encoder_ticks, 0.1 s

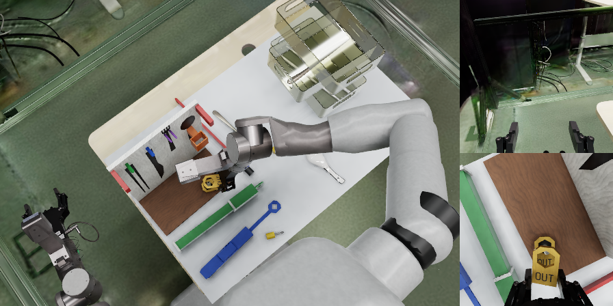R joints 39 48 -71 -104 28 59 23, 348 -133 68, 12 23 -97, 90 -43 1, 34. L joints -2 14 10 -77 -11 3 -1, 577 246 120, 95 -13 -27, -14 -99 -3, 70. Camera 109 34 1206, 23 -20 -95, -64 -77 0
2489,2596,1235,868,2365,2723,2309,34,2024,2203,2161,1173,1920,2084,2035,70

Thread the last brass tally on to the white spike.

2514,2569,1203,911,2349,2718,2333,0,2024,2203,2161,1173,1920,2084,2035,70
